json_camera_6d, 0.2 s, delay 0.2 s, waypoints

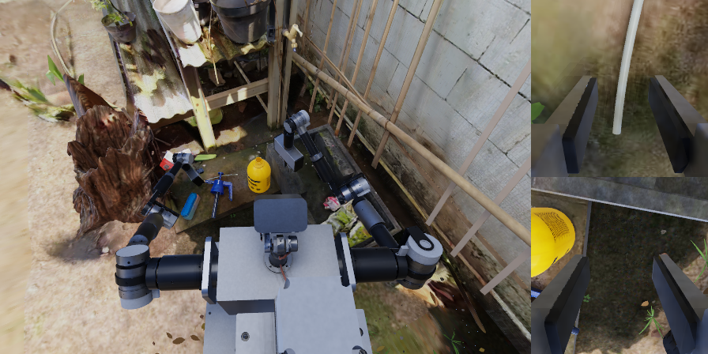R 103 -44 1302, 5 49 87, 57 70 -43, 32. L -382 21 1667, 21 39 90, 59 68 -44, 26. Camera 1450, 0 -53 -85
{"right": {"position": [0.103, -0.044, 1.302], "rotation": [0.822, -0.515, 0.244, 0.568, 0.701, -0.433], "gripper": 0.032}, "left": {"position": [-0.382, 0.021, 1.667], "rotation": [0.777, -0.624, 0.087, 0.593, 0.678, -0.435], "gripper": 0.026}}

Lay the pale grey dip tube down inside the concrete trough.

{"right": {"position": [0.104, -0.042, 1.303], "rotation": [0.823, -0.513, 0.243, 0.565, 0.700, -0.436], "gripper": 0.031}, "left": {"position": [-0.382, 0.024, 1.670], "rotation": [0.776, -0.625, 0.083, 0.593, 0.678, -0.433], "gripper": 0.024}}
